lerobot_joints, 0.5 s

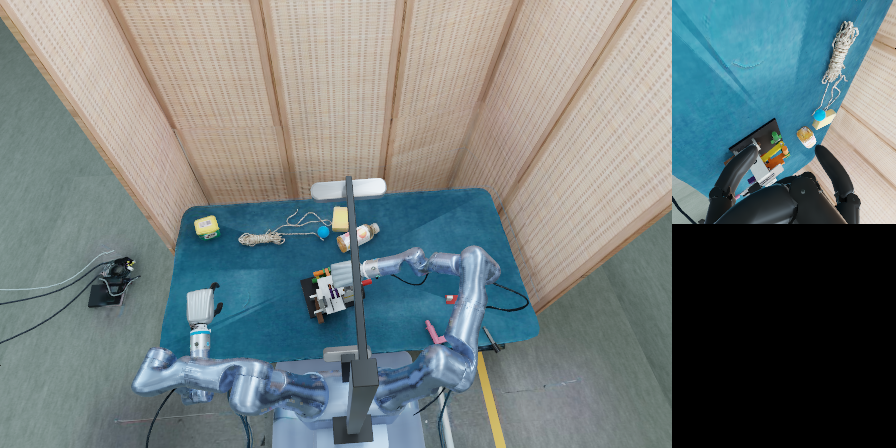R joints 72 -66 19 -89 -159 23 36, 369 -20 173, -13 -15 -98, -9 99 -14, 17, tips -29 100 107, -50 113 131, -52 87 95, -55 85 65, -70 83 53. L joints -15 -72 11 -93 74 107 9, 332 409 206, 53 -50 -69, 82 7 57, 50, tips 25 94 124, 45 132 140, 38 76 82, 48 74 63, 62 70 51. Camera -181 36 1406, 54 -2 -84, -6 -100 -1
{"right_j1.pos": 72.0, "right_j2.pos": -65.6, "right_j3.pos": 18.8, "right_j4.pos": -89.0, "right_j5.pos": -158.8, "right_j6.pos": 23.1, "right_j7.pos": 36.4, "right_grip.pos": 18, "right_thumb_x.pos": -28.9, "right_thumb_y.pos": 100.1, "right_thumb_z.pos": 107.4, "right_index_x.pos": -50.2, "right_index_y.pos": 113.4, "right_index_z.pos": 131.2, "right_middle_x.pos": -52.4, "right_middle_y.pos": 86.8, "right_middle_z.pos": 94.9, "right_ring_x.pos": -55.1, "right_ring_y.pos": 84.6, "right_ring_z.pos": 64.8, "right_little_x.pos": -70.4, "right_little_y.pos": 82.7, "right_little_z.pos": 53.1, "left_j1.pos": -14.7, "left_j2.pos": -72.3, "left_j3.pos": 11.1, "left_j4.pos": -93.1, "left_j5.pos": 73.6, "left_j6.pos": 106.6, "left_j7.pos": 9.3, "left_grip.pos": 52, "left_thumb_x.pos": 24.5, "left_thumb_y.pos": 94.5, "left_thumb_z.pos": 123.9, "left_index_x.pos": 44.9, "left_index_y.pos": 131.5, "left_index_z.pos": 140.5, "left_middle_x.pos": 38.2, "left_middle_y.pos": 75.8, "left_middle_z.pos": 82.4, "left_ring_x.pos": 48.3, "left_ring_y.pos": 74.5, "left_ring_z.pos": 63.2, "left_little_x.pos": 62.4, "left_little_y.pos": 70.3, "left_little_z.pos": 51.2}

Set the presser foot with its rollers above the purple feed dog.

{"right_j1.pos": 66.1, "right_j2.pos": -75.3, "right_j3.pos": 25.6, "right_j4.pos": -82.1, "right_j5.pos": -162.6, "right_j6.pos": 29.3, "right_j7.pos": 25.3, "right_grip.pos": 0, "right_thumb_x.pos": -29.0, "right_thumb_y.pos": 100.1, "right_thumb_z.pos": 107.6, "right_index_x.pos": -50.2, "right_index_y.pos": 113.5, "right_index_z.pos": 131.3, "right_middle_x.pos": -52.4, "right_middle_y.pos": 86.8, "right_middle_z.pos": 94.9, "right_ring_x.pos": -55.1, "right_ring_y.pos": 84.6, "right_ring_z.pos": 64.8, "right_little_x.pos": -70.4, "right_little_y.pos": 82.7, "right_little_z.pos": 53.1, "left_j1.pos": -14.7, "left_j2.pos": -72.3, "left_j3.pos": 11.1, "left_j4.pos": -93.1, "left_j5.pos": 73.6, "left_j6.pos": 106.6, "left_j7.pos": 9.3, "left_grip.pos": 55, "left_thumb_x.pos": 24.5, "left_thumb_y.pos": 94.5, "left_thumb_z.pos": 123.8, "left_index_x.pos": 44.9, "left_index_y.pos": 130.6, "left_index_z.pos": 140.3, "left_middle_x.pos": 38.2, "left_middle_y.pos": 75.8, "left_middle_z.pos": 82.4, "left_ring_x.pos": 48.3, "left_ring_y.pos": 74.5, "left_ring_z.pos": 63.2, "left_little_x.pos": 62.3, "left_little_y.pos": 70.3, "left_little_z.pos": 51.1}
